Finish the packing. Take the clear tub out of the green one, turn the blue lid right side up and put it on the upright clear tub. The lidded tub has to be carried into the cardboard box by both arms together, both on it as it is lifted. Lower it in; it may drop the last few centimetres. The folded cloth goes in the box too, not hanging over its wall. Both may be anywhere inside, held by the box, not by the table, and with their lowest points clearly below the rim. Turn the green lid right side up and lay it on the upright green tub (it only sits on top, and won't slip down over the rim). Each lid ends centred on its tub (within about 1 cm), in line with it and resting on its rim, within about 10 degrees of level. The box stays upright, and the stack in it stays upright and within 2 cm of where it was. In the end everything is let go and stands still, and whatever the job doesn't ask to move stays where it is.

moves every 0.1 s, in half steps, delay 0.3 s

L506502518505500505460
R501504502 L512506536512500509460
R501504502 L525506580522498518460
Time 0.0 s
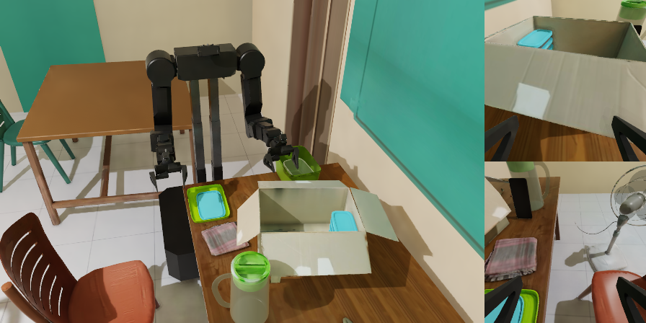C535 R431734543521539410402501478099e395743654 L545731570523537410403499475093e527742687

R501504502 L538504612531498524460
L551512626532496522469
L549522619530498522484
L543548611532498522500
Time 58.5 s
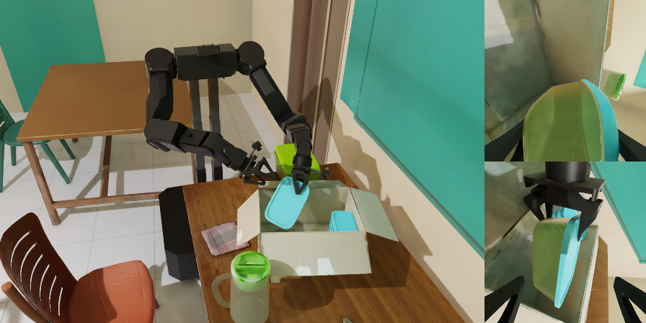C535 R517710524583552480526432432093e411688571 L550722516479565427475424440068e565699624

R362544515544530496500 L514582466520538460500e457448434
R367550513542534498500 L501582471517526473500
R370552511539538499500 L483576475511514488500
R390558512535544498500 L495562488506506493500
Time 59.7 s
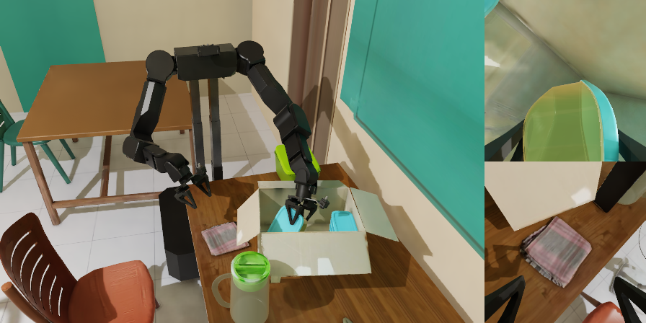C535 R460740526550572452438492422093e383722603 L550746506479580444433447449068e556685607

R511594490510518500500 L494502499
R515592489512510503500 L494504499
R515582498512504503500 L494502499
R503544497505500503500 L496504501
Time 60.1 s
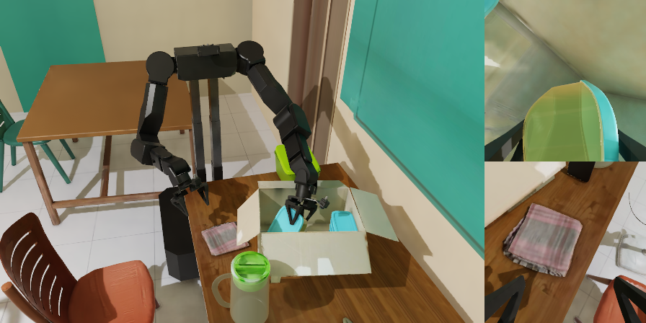C535 R460752524542574447424498436093e388728608 L550746506479580444432447449068e556684606

R496524501 L496504501
R491514504 L496504501
R492516506 L496504501
R492516506 L498504501
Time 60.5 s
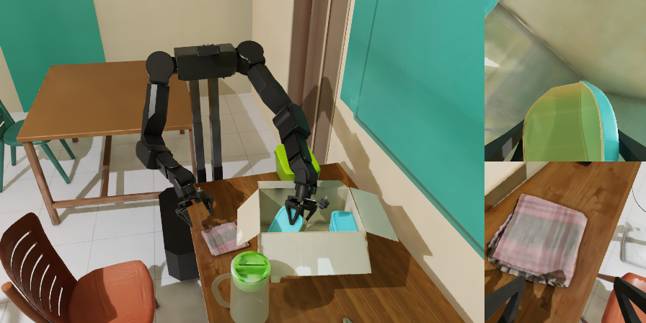C535 R462757523541575449423499436093e392729608 L550746505480580444432447449068e555684606

R492516506 L498504501
R492516506 L498504501
R492514506
R495508505 L498504501
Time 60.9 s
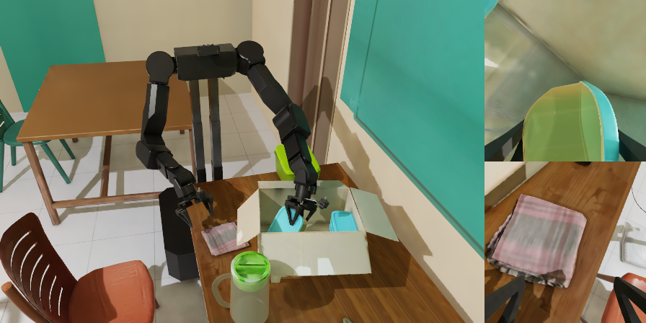C535 R462758523541576449423499436093e392729607 L550746505480580444432447449067e555684606

R497506503
R497504503
R497504503
R497504503
R497504503
L500504502
hold
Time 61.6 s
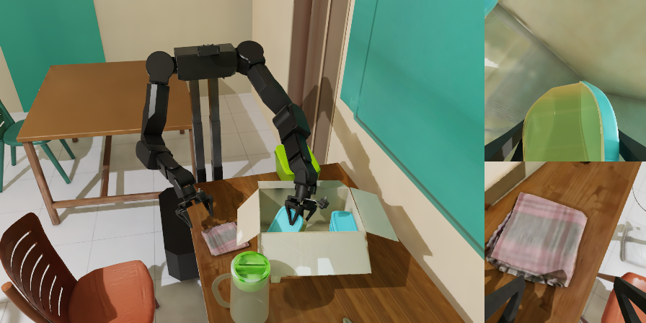C535 R462759523541576450423499436093e392729608 L550746505480580444432447449067e555684606

hold
hold
R499498498500500500494 L500502502500500500533
R499498498500500500494 L500502502500500502533
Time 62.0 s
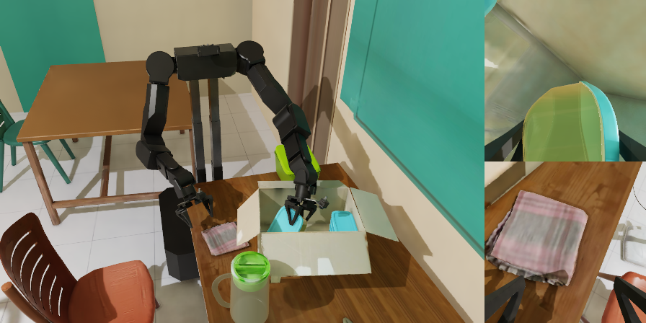C535 R462759524541576450423499436093e392729608 L550746505480580444432447449067e555684606

R499506494500502500488 L509506496500498502522
R500512490500502500488 L523506489
R506530483502502499488 L548440516
R514540475502502500488 L563378546
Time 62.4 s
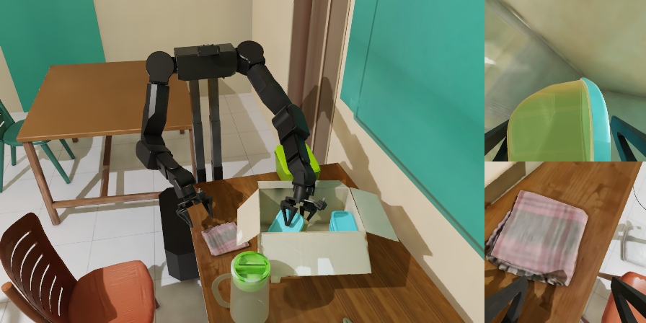C535 R462759524541576450423499436084e392729608 L548748506479580445432447450099e556685606

R522546470502502500488 L564336542488504497500
R537536466500500498491 L555332534488504497500
R542528473 L531332526483502502500
R534526480 L531326526479496503500e561472554
